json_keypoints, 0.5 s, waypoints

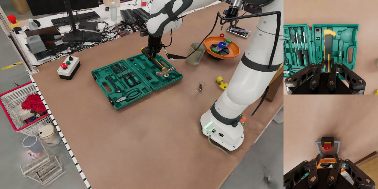R 467 -273 114, -26 46 -85, -88 -48 1, 59. L 525 522 124, 0 0 -100, -9 -100 0, 30. Camera -51 1145 757, 46 -46 -76, -63 -77 8
{"right": {"points": [499.0, -327.8, 216.2, 502.0, -253.7, 114.0, 433.0, -291.4, 114.9]}, "left": {"points": [524.4, 521.5, 244.2, 522.6, 496.6, 124.1, 527.1, 546.8, 124.2]}}

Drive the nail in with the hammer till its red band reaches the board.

{"right": {"points": [501.5, -330.3, 210.8, 506.1, -255.2, 109.4, 436.5, -292.4, 109.4]}, "left": {"points": [519.6, 513.4, 249.7, 518.7, 502.3, 129.8, 520.8, 522.6, 129.7]}}
